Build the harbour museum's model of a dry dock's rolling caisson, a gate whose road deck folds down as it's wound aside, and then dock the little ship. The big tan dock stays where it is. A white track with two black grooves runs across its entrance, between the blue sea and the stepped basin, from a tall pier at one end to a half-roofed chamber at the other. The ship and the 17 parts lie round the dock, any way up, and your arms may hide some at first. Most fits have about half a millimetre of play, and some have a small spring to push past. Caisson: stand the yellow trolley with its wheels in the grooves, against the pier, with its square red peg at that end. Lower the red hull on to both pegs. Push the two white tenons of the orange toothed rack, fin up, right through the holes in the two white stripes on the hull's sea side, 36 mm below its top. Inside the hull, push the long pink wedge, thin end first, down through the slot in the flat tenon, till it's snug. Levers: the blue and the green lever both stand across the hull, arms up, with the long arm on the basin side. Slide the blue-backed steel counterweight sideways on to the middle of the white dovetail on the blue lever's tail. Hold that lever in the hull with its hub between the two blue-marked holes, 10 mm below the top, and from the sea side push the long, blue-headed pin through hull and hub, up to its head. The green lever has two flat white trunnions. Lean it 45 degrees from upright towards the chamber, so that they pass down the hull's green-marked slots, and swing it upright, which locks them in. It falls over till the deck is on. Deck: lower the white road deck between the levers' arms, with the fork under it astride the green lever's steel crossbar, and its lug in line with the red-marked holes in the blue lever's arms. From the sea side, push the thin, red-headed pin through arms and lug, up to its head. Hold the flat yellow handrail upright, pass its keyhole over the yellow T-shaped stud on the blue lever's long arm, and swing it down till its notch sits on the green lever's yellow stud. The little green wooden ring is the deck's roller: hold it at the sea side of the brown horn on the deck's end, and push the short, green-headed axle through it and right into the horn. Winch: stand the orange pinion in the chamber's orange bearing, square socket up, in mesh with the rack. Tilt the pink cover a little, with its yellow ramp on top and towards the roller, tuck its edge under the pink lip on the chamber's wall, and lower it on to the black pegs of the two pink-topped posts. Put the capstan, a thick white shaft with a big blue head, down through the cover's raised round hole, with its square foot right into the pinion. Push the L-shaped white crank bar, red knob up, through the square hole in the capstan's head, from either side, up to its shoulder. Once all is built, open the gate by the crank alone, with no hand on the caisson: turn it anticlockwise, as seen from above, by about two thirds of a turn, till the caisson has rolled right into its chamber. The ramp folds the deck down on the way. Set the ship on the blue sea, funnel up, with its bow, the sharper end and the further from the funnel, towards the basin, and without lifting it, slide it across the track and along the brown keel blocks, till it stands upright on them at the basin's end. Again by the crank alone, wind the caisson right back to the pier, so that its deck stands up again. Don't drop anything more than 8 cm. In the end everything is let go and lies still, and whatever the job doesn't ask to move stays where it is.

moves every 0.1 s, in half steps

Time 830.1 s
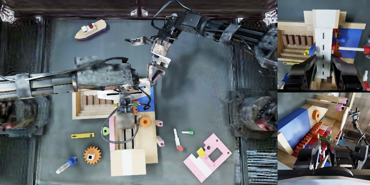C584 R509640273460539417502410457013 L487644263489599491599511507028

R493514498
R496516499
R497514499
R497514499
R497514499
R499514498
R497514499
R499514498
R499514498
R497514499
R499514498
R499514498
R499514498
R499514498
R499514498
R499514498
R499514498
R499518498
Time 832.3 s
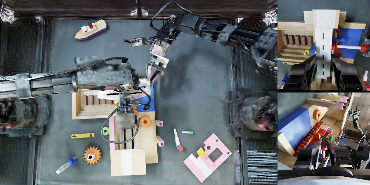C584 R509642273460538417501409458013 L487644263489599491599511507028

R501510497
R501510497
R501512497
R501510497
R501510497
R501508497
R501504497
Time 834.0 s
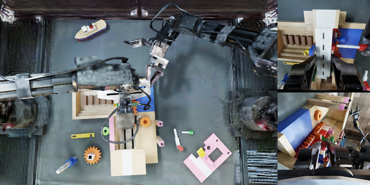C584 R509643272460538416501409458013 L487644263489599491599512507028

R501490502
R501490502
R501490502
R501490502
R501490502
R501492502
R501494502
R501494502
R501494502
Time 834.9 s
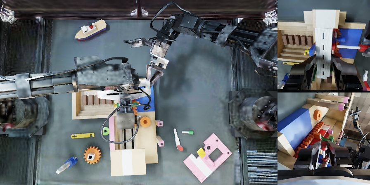C584 R509642272460538417501409458013 L487644263489599491599512507028

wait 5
R498500501
R497502499
R497500499
R496498499
R494500500
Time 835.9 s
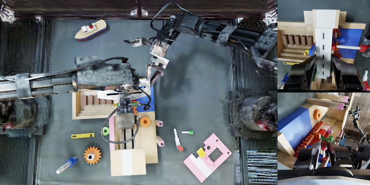C584 R509642272460538417501409458013 L487644263489599491599512507028

R492500501
R492500501
R492502501
R489500499
R489502497
R487500500
R487500500
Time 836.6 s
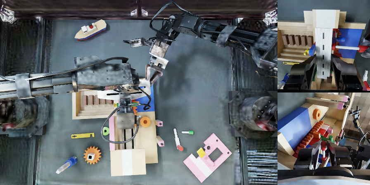C584 R508642272460539417500409458013 L487644263489599491599512507028

R491502503
R492504503
R492504501
R492504501
R492504503
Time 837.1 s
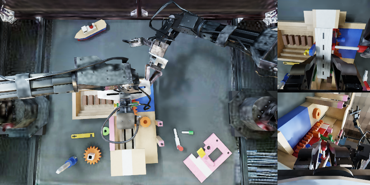C584 R508641272460539417501410457013 L487644263489599491599512507028

R494504502
R496504501
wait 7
R499500503
R496500501
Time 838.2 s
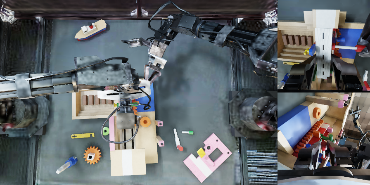C584 R507642272460538417501409458013 L487644263489599491599512507028

R496498499
R496498499
R496498499
R496500501
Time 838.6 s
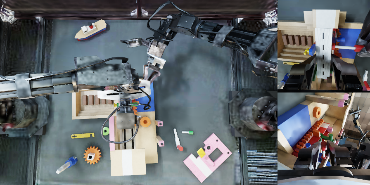C584 R506642272460538417502410457013 L487644263489599491599512507028

hold
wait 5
R497498499
R496500499
R494500500
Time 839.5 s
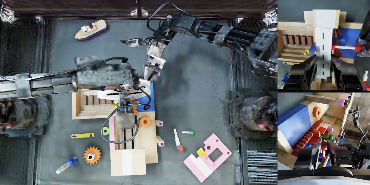C584 R506642272460538417501409458013 L487644263489599491599512507028

R494498500
R494500500
R491500499
R493502498
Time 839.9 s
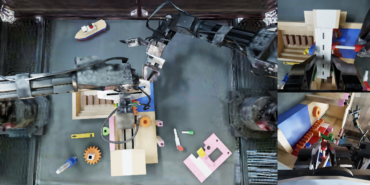C584 R506642272460538416501409458013 L487644263489599491599512507028

R493500498
R493500498
R493500498
R493500498
R493500498
R493500498
R493500498
R493500498
R493500498
R493500498
R493500498
R493500498
R493500498
R493502498
R493500498
R495500497 L500502500
R495500497
R495500497 L501502497
R495500497
R493500498 L501500497
R495500497 L501498497
R495500497 L501496497
R495500497
R495500497 L502496499
R495500497 L503496501
R495500497 L503496501
R495500497 L501498504
R495500497 L502498506
R495500497 L502500506
R495500497 L501500504
R495500497
R495500497 L501502502
R495500497
R495500497 L503502501
R495500497 L501502502
R495500497 L503498501
R495500497
R495500497
R495500497
R495500497
R495500497
R495500497
R495500497
R495500497
R495500497
R495500497
R496500499
R495500497
hold
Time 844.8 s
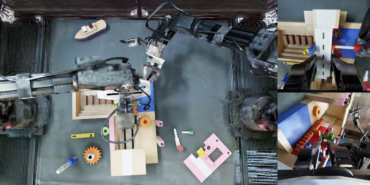C584 R505642272460538417501409458013 L487644263489599491599512507028

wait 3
R496500499
R495500497
R495498497
R497500499
hold
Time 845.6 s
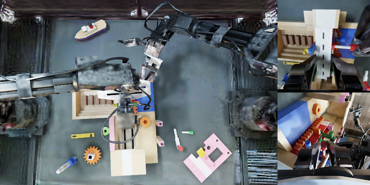C584 R503642272459538417501409457013 L487644263489599491599512507028

R502500499
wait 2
R504500501
R504500501
R504500501
R504500501
R504500501
R506502498
R506502500
R504500501
R504500501
R504500499
R504500499
R504500501
R504500499
R504500501
R504500501
R502502499
R500502500
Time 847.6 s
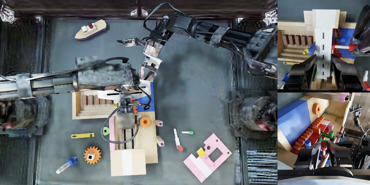C584 R503642272459538417501409458013 L487644263489599491599512507028

R498500501
R496500499
R496498499
R494500500
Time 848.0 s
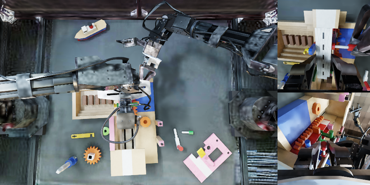C584 R502642272460538417501409458013 L487644263489599491599512507028

R492500501
R491500499
R493502498
R493500498
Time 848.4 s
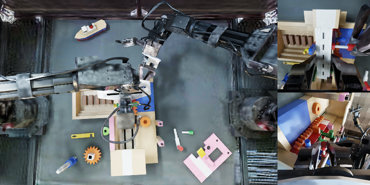C584 R502642272461538416501409458013 L487644263488599491599512507028

R493500498
R493502498
R493502498
R493500498
R494500500
R493500498
R493500498
R493500498
R494500500
R494500500
R493500498
R494500500
R495502497
R496502499
R493500498
R493500498
R496500499
R493500498
R489500497
R489500497
R487500498
R485500499
R485500499
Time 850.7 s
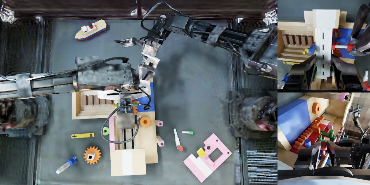C584 R502642272461538416501409458013 L487644263488599491599512507028

R482500498
R482500498
R482500498
R482500498
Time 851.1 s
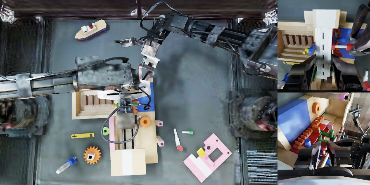C584 R502642272462538416501409458013 L487644263488599491599512507028

R482500498
R484500497
R484500497
R484500497
R484500497
R484500497
R484500497
R487502498
R486502496
R486502496
R486500496
R484500497
R484500497
R491502497
R493502498
R497500497
R499500498
hold
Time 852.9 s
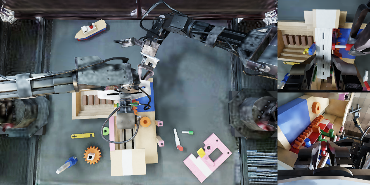C584 R501642272462538416501409458013 L487644263488599491599512507028

hold
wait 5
L500500500500500500514
L500500500500500500512
L500500500500500500510
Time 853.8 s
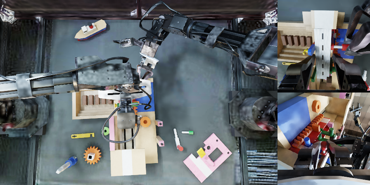C584 R500642272460538417501409458013 L488644264490599492599511507039

R506500500 L495500497
R508500499 L494500496
R508500499 L494500496
R506500500 L494500496
R506498500 L494500496
R506500500 L494500496
R506500500 L494502496
R506498500 L494502496
R506500500 L494502496
R506498500 L494502496
R506500500 L494502496
R506500500 L494502496
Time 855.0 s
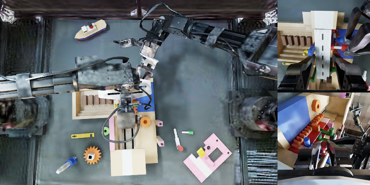C584 R500642272459538417501409458013 L488643264490599492599511507039

R506498500 L494502496
R506498500 L497502497
R506500500
R508500499
R506500500
R506500500
R506500500
R506500500
R504500501
hold
R500498500
R498498501
hold
R496500501503498501490
R494500502
R492500503
R492500503
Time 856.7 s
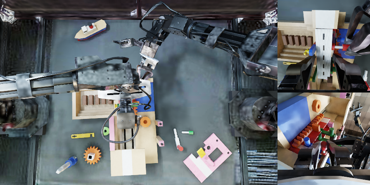C584 R500642272460539417502410457013 L488644264489599491599511507039

R492498501500500500490
R490498501
R488498502
R489498499
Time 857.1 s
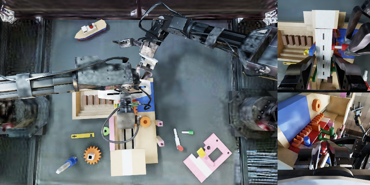C584 R499642272460539417501410457013 L488644264489599491599511507039

R492500503
R492500503
R492500503
R492500501
R492500501
R496500501
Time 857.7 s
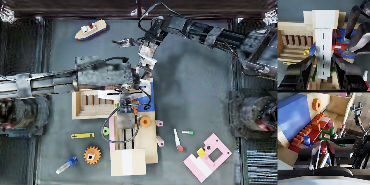C584 R499642272460539417501410457013 L488644264489599491599511507039

R496500501
hold
R496500501
R496500501
R496500501
hold
R496500501
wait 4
R498500501
R496500499
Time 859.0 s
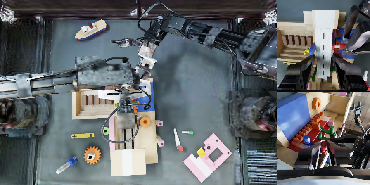C584 R498642272460539417501410457013 L488644264489599491599511507039

R496500499
R496498499
R494498500
R493500498
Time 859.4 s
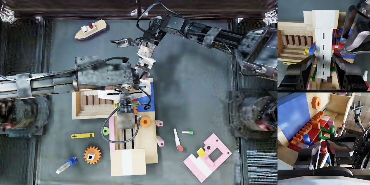C584 R498642272460539417501409457013 L488644264489599491599511507039

R496500499
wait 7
R498500501
R495500497
R494498500
R491500499
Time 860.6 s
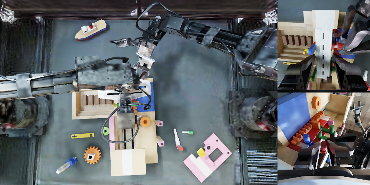C584 R497642272460538417501409458013 L488644264489599491599511507039

R491500499
R489500499
R489500499
R491500497
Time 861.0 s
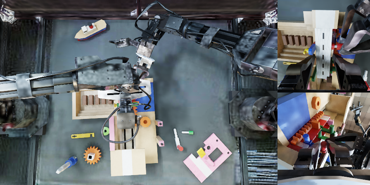C584 R497642272461539416501409458013 L488644264489599491599511507039

R491500497
R491500499
R491500499
R491500499
R491500499
R491500497
R491500497
R491500499
R491500499
R491500499
R491500499
R491500499
R491502499
R495500497
R497500499
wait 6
L501494502
L503486501
L503480503
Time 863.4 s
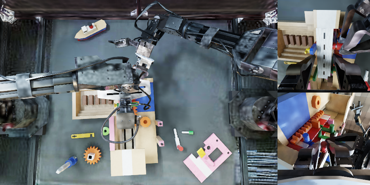C584 R496642272460539417501409458013 L487643263488599491599513507039

L508476504
L509468503
L510462505
L511454507
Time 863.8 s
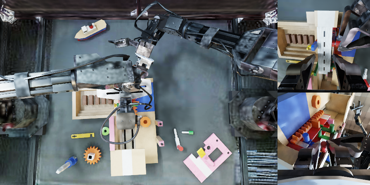C584 R496642272460539417501410457013 L487640264487599491599513506039

L511448507
L511446507
L511444509502498493500
L513434508502498487500
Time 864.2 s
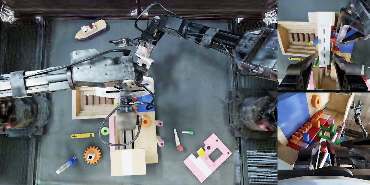C584 R496642272460538417501409458013 L489632264488599491599513505039

L513420508504498480500
L511392509505498471500
L510376509505498465500
L502362506508496460500
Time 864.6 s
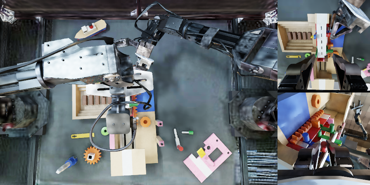C584 R496642272460538417502409458013 L490616264502600494600498506039

L496362501508494460500
L488386483503482465500
L482414464499470471500
L478468448495464485500
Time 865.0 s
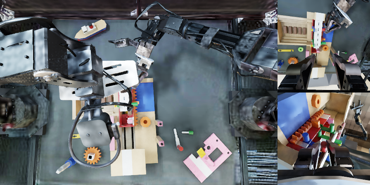C584 R496642272460538417502409458013 L487599261521598496596480519039

L477510438492464496500
L476538441493462504500
L475544443492462507500
L471546446492462507500
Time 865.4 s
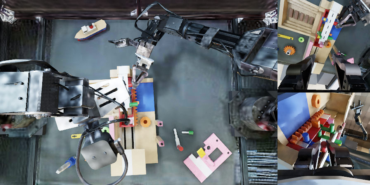C584 R496642272460538417502409458013 L483604252519598495590484541039

L470548447494462506500
L465550446494460506500
L464550449494462508500
L461550452496462508500
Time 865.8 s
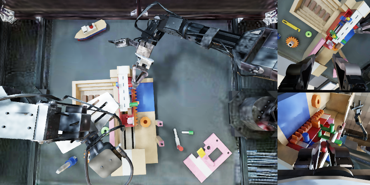C584 R496642272460538417502410457013 L477614243515599495577492563039

L459550453496460508500
L475530468499476503500
L471532472499476503500
L463540470499468504500
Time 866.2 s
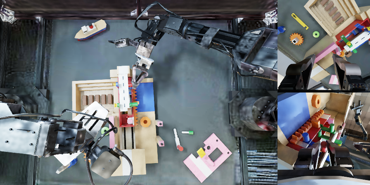C584 R496642272460538417502410457013 L470621237511599495563497578039

L473530475499478504500
L468532473501478504500
L459540474501468504500
L469532477501478502500
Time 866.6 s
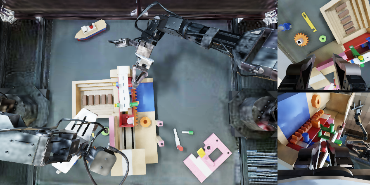C584 R496642272460538417502410457013 L463629231507600496546500589039

L465534478501478502500
L457542479501468504500
L466532482501476504500
L463534483501476504500
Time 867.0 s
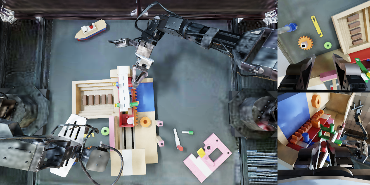C584 R496642272460538417502410457013 L456634228505600496532502595039

L454540482503470503500
L463532485503478503500
L459538486503478503500
L454546490503470503500
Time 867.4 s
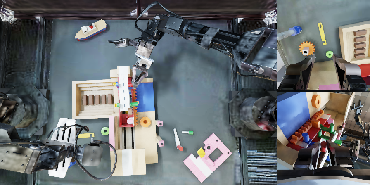C584 R496642272460538417502410457013 L448642225502600497512502599039

L463538491503478503500
L464540493505480503500
L458550495505476503500
L463562496505480503500
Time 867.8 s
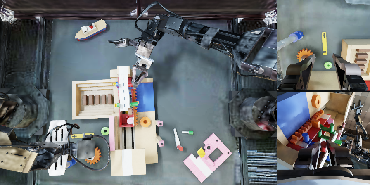C584 R496642272460538417502410457013 L441648224501600499498501600039

L474562498504488501500
L487548500503494501500
L492544503
L496540501
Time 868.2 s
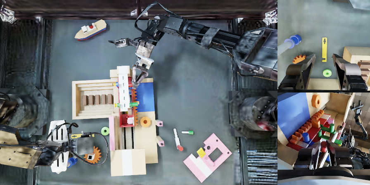C584 R496642272460538417502410457013 L438657224500600499492501600039

L499538503
L499534503
L499530503
L499526503
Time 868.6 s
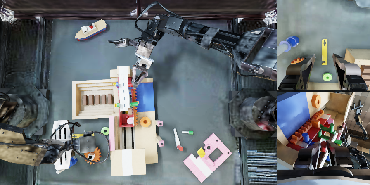C584 R496642272460538417502410457013 L438662223500600499492501600039

L499524503
L499520503
L499518503
L497520503
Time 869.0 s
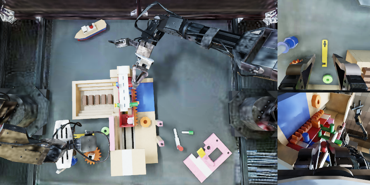C584 R496642272460538417502410457013 L438664223500600499492501600039

L497518503
L497512503
L499508503
L499508503
L499508503
L499508503
L499506503
L499506503
L499506503
L499506503
L499506503
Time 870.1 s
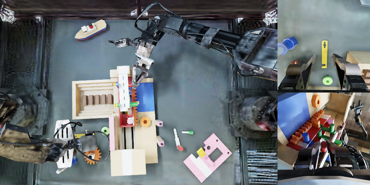C584 R496642272460538417502410457013 L438665224500600499492501600039

L499506503
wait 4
R498498501
R496498499
R496498499
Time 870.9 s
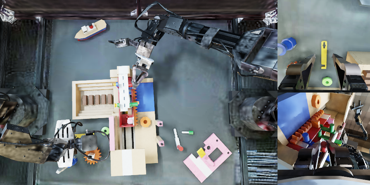C584 R496642272460538417501409457013 L438666224500600500492500600039

R494500500
R492500501
R494500500
R494500502
R492500503
R494500502
R494500502
R494500502
R494500502
R494500502
R494500502
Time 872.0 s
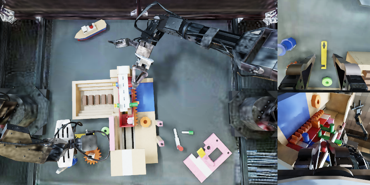C584 R496642272460539417501410457013 L438666224500600500492500600039

R494500500
R494500500
R496500499
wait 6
R496500501
R496500501
R496500499
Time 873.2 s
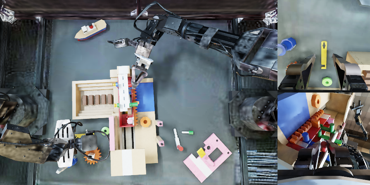C584 R496642272460539417501409458013 L438666224500600500492500600039

R496500499
R494500500
R494500500
R494500500
R494500500
R494500500
R494500500
R494500500
R494500500
R494500500
R494500500
R494500500
R494500500
R494500500
R496500499
R494502500
R496500499
R496500499
R494502500
R494502500
R497500499500500500514
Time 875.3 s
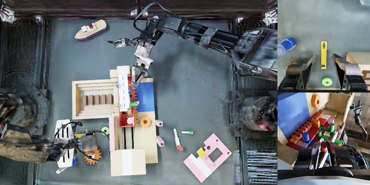C584 R496642272461538417501409458014 L438666224500600500492500600039

R500500500500500500514
R500500500500500500511
hold
hold
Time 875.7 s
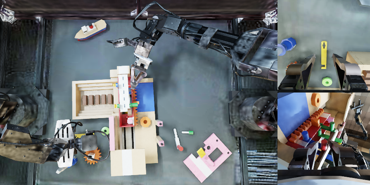C584 R495642272460538417501409458026 L438666224500600500492500600039

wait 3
R508496510 L500510500
R511492521 L500518500
R515488531 L500522500
R517486539 L501524502
